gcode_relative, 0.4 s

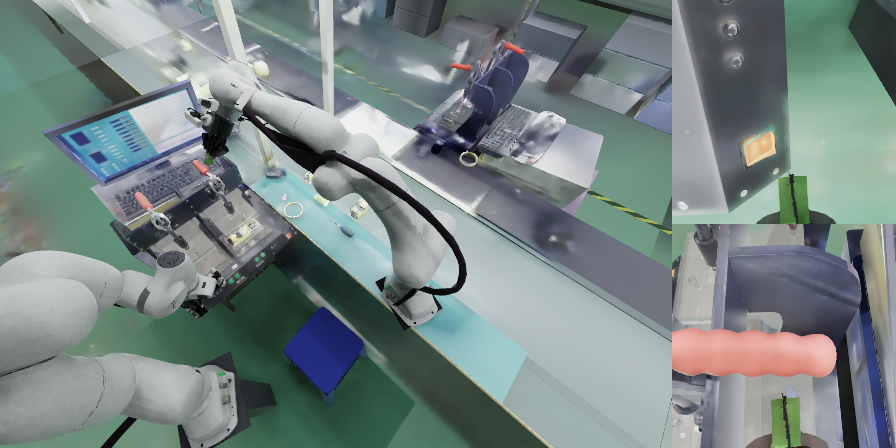R 638 100 325, -26 66 -70, 94 35 -1, 0. L 259 347 10, -8 20 -98, -94 -35 0, 0. Camera -204 11 1035, 47 -24 -85, -45 -89 0

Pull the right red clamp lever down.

T1 G91 G1 X-6.8 Y19.1 Z-18.2 A0.1 B0.1 C0.1 S0.2
T2 G91 G1 X0.4 Y-0.4 Z0.1 A0.0 B0.0 C0.0 S0.2
